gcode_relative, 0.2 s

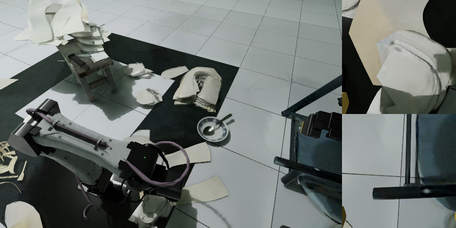R 259 -330 298, 46 -5 -89, -10 -99 0, 93. L 45 118 100, 21 5 -98, 17 -98 -2, 93. Camera -116 -7 701, 61 21 -77, 32 -95 -1

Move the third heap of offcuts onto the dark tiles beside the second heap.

T2 G91 G1 X41.8 Y16.4 Z8.9 A1.7 B-3.3 C12.1 S93.6
